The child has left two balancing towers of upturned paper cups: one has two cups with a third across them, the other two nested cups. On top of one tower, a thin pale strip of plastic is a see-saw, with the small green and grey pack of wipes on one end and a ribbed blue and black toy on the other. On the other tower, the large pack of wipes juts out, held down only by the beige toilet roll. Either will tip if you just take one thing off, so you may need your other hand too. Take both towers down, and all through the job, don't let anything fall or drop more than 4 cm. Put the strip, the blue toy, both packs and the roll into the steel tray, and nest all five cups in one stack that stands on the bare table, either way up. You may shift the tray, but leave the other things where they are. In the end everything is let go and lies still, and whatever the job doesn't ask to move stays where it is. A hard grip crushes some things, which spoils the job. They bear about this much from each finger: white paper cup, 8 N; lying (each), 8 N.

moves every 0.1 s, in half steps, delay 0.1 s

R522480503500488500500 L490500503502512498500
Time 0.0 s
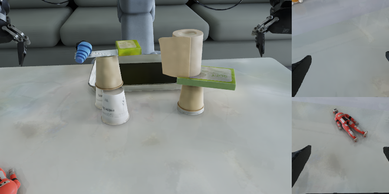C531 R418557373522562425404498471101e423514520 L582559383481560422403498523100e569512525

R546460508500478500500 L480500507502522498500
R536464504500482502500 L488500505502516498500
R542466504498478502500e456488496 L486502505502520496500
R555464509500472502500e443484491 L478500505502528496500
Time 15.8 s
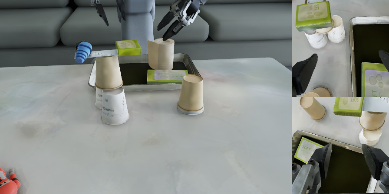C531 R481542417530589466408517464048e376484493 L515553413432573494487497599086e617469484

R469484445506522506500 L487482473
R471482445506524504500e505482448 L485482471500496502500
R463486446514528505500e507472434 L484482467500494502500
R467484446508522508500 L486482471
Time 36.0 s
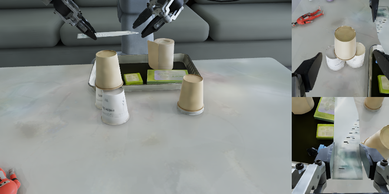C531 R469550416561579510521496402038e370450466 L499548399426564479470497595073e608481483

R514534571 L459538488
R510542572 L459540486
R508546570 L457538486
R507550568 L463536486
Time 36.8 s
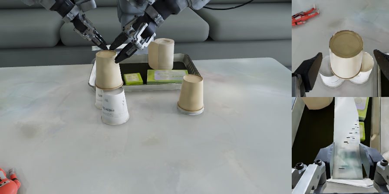C531 R472567439561579510521496402038e367456474 L483561395426564479470497595073e595490476

R509548568e501528522 L484516493
R511542568 L488512495
R511536564 L494508496
R509530562 L498504496
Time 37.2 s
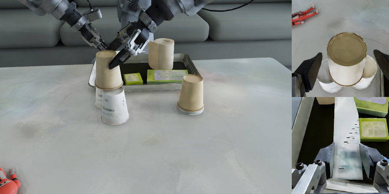C531 R474577450561579510521496402038e367460477 L480564394426564479470497595073e591491474

R507522552 L498504496
R506512530 L498502496500500500495
R503504514 L500500498500500500495
R502500506 L500498498500500500494
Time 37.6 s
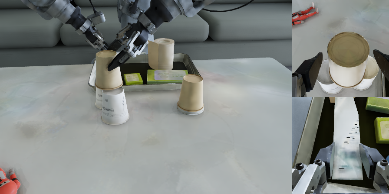C531 R475580458561579510521497402038e367462479 L480565393426564479470497595071e591492474

L500500500500500500494
L500500500500500500494
L500500500500500500494
L500500500500500500494
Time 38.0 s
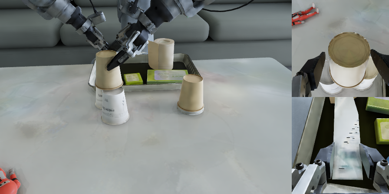C531 R475580458561579511521497402038e367462479 L480565393426564479470497595064e591491474

L500500500500500500494
L500500500500500500494
L500500500500500500494
hold
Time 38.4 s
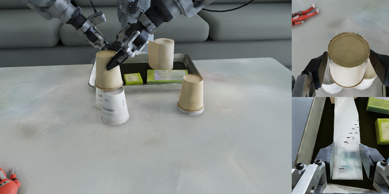C531 R475580458561579511521497402038e367462479 L480565393426564479470497595057e591491474

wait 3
L500496500
L500490500
L500480500
L500474500
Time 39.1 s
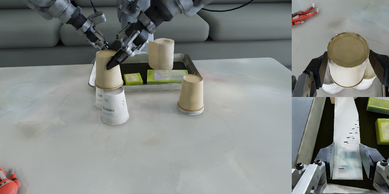C531 R475580458561579511521497402038e367462479 L480565393426564479470497595056e591491474

L500478498
L498482498
L500482500
L500480498
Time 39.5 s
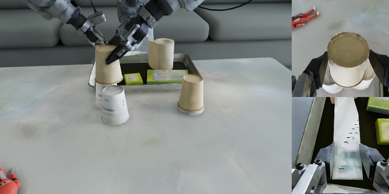C531 R475580458561579511521497402038e367462479 L480561393427565479470497595056e592491474

L500480498
L500482498
L500486498
L500490498
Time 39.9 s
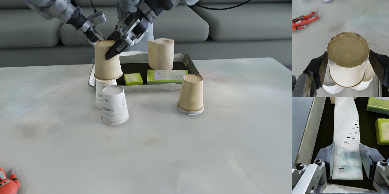C531 R475580458561579511521497402038e367462479 L480558393426564479470497595056e593490474

L500494500
hold
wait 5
R500512500 L522500501
R500522500 L544502502
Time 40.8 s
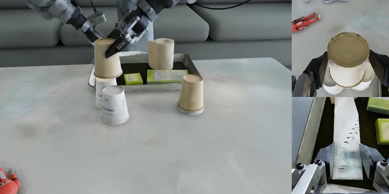C531 R475580458561578511521497402038e368462478 L480557393426564479470497595056e594489474

R496536498 L558502499
R496542498 L554504503
R496544498 L552502503
R496540498 L554504503
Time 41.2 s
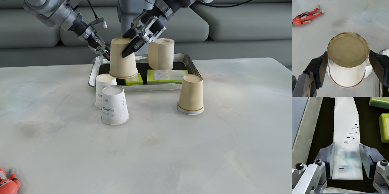C531 R476586459561578511521497402038e370465477 L491557393426564479470497595056e599486477

R494532498 L554504503
R494526498 L554504503
R496518498 L556504503
R496514498 L556504503
